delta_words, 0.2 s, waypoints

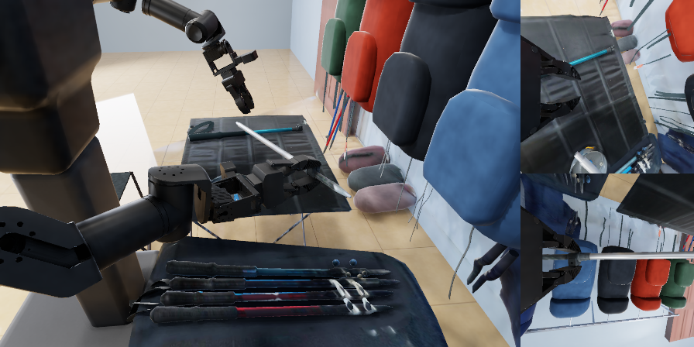R 121 381 579, 89 0 45, -6 -99 12, 29. L -45 459 1130, 45 89 -10, -30 4 -95, 38. Camera 627, 0 56 83, 100 0 0

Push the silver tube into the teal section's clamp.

R right 30 up 20 near 45 tipnear 2 tipright 1 close 29 L down 30 away 30 tipnear 1 ccw 8 tipright 1 close 1
